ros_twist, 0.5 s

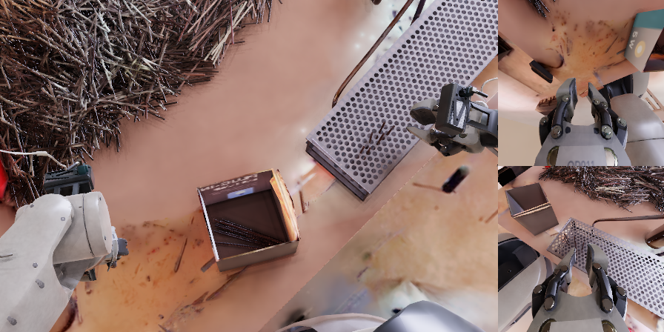R 352 -354 166, 62 63 -47, 72 -70 -1, 18. L 402 164 198, 0 0 -100, -31 -95 0, 20. Camera 149 62 1383, 22 -13 -97, -50 -86 0

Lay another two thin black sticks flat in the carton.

right_twist: {linear: {x: 0.006, y: 0.001, z: -0.042}, angular: {x: 0.00, y: -0.02, z: 0.01}}
right_gripper: {position: 0.018}
left_twist: {linear: {x: 0.000, y: 0.000, z: 0.000}, angular: {x: 0.00, y: 0.00, z: 0.00}}
left_gripper: {position: 0.020}
